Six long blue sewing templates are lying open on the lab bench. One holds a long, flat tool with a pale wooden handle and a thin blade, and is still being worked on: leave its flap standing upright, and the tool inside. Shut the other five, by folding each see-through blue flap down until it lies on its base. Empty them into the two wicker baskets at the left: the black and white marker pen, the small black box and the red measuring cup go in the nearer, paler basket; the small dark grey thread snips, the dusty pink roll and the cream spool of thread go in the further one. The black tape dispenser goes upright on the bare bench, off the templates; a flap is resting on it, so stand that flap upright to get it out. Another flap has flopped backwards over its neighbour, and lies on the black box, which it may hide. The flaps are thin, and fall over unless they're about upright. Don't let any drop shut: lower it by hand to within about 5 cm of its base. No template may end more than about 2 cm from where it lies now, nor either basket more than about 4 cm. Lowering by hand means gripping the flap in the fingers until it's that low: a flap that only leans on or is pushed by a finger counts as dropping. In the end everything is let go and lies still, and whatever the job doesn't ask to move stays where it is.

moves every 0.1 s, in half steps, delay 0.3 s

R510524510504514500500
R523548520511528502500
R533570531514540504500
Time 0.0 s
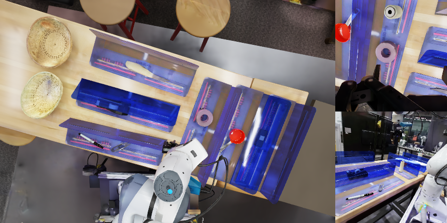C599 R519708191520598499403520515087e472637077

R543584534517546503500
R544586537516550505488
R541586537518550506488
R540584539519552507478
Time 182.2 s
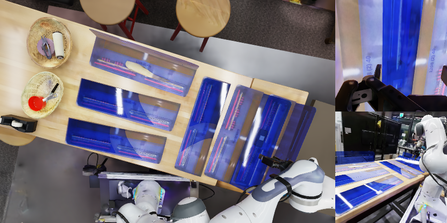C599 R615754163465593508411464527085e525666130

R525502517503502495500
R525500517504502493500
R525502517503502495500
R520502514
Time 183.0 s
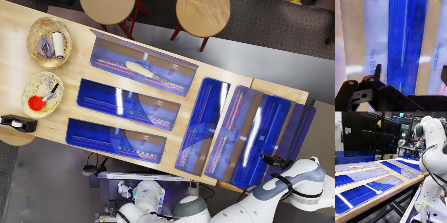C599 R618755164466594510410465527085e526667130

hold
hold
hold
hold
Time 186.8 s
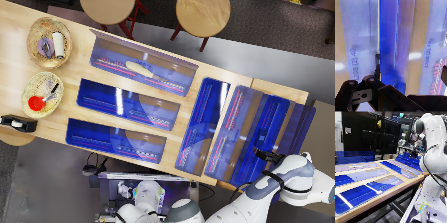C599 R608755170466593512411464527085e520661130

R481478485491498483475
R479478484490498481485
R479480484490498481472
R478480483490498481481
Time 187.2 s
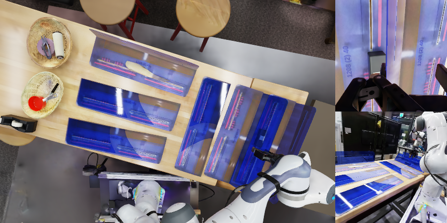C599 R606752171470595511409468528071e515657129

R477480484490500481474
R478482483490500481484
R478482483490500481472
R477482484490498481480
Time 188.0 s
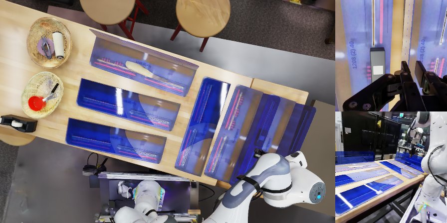C599 R602746172488599505405487529013e504648124

R500498479495498497500
R499500481495498497500
R501500482495498497500
R501500482495498497500
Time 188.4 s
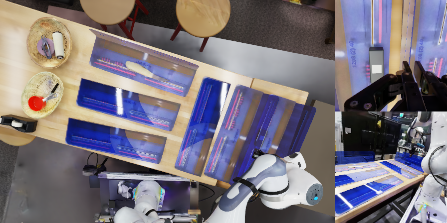C599 R602745172488599505405487529013e503647123

R499498486
R498498492
R498498496
hold
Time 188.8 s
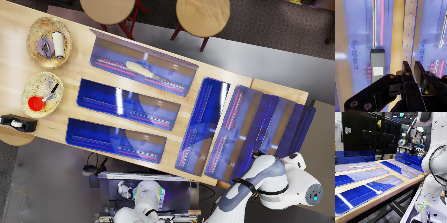C599 R602746170489599503405489529013e502647123

hold
hold
hold
R504502500501500503500
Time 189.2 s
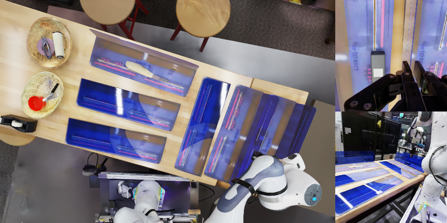C599 R602745170490599503405489529013e502647122

R505502499501500505500
R505502499501500505488
R504502500501500505488
R503502502501500505490
R503502502
R503502502
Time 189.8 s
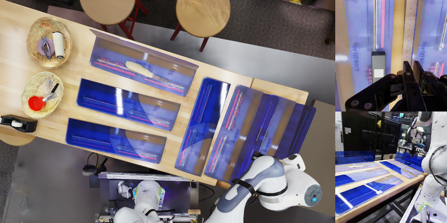C599 R602745169490599503405489529003e502647122

R503502502
R504502505
R505502507
R503502506
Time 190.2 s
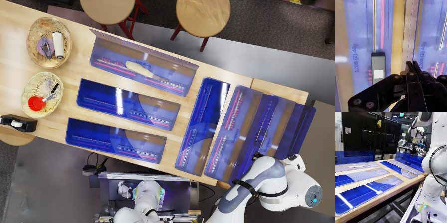C599 R602745168488599503405488530003e502647123

R502502508
R496500507500498496497
R493500505498500492497
R483500506496500484497
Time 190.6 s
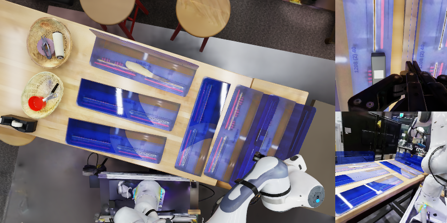C599 R602745169487599504405487529003e503647123

R475500507493500475497
R459500507490502464497
R444502505488502456497
R431504504488504452497
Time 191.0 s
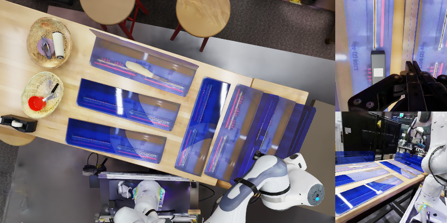C599 R602745170490600502405490528003e501647122

R423508502489502450497
R418512501490502448497
R417516503493500448497
R417520503495500449497
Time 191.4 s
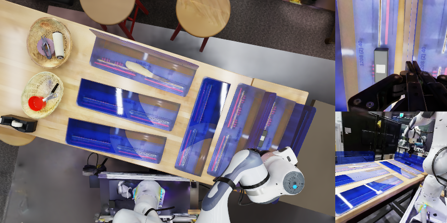C599 R598745173512599492405513528003e494642117

R419522504497498450497
R421526505496498451497
R422528508496496451497
R425530510496496451497
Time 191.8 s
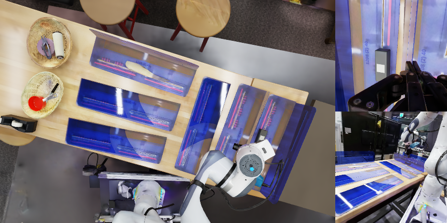C599 R590748174537591483413540527003e488639111

R427532511495496453497
R431534508493496452497
R435536509493496452497
R444540509491496451498
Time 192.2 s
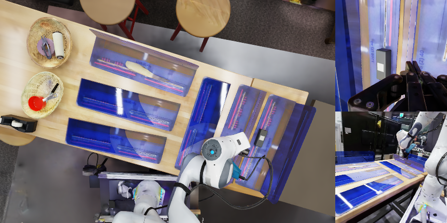C599 R583752176559578477426563523003e486639110

R452540512491494451498
R464530510493494464498
R472528509494494466498
R477526508496494470498
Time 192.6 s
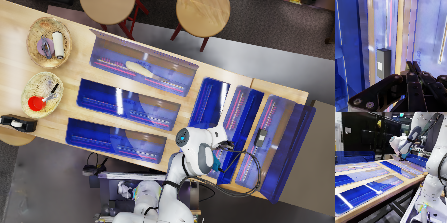C599 R576757177575560473442580518003e484640116

R479524509495494472498
R483518506499494478498
R486514508498494483498
R488514509500494484498
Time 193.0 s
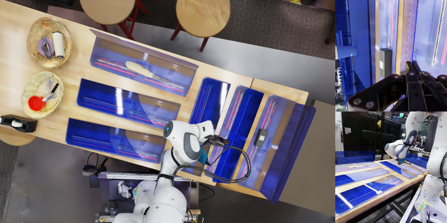C599 R573762177583547470455588514003e484642124

R488514509498494483498
R489514507500494484498
R489514507499494486498
R489514507499492486498
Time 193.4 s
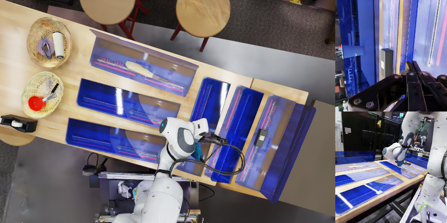C599 R572764177586540469461591512003e483645129

R492510507501492491498
R492506507501492494498
R493504508502492497498
R494500506504492498498
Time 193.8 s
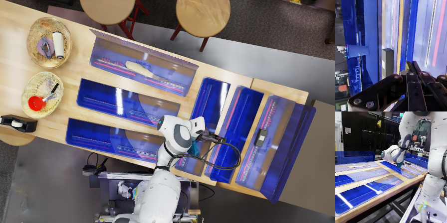C599 R571766178588535468467594510003e483647133

R494500506504492498498
R494500506504492498498
R493500505504494498498
R492500502503494499498
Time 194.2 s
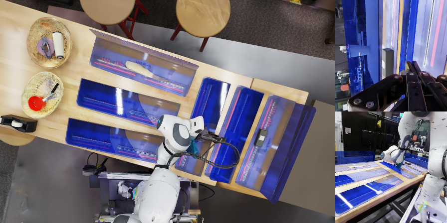C599 R571766178589534468468594510003e482648135

R493498500
R497498498
R498498496
R499498497
